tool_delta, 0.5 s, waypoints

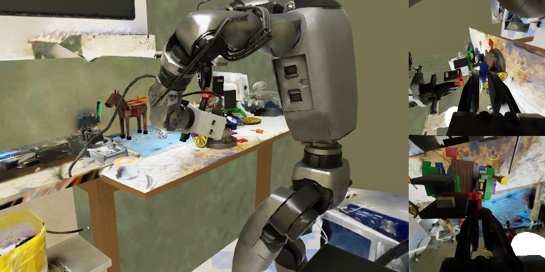R 0 139 923, 1 100 -5, -80 -2 -60, 5. L 15 202 781, 54 30 79, -27 95 -17, 12. Camera 302, 0 29 96, 100 0 0

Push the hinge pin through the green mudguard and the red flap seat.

R499508505501501502495 L506496501504500498488
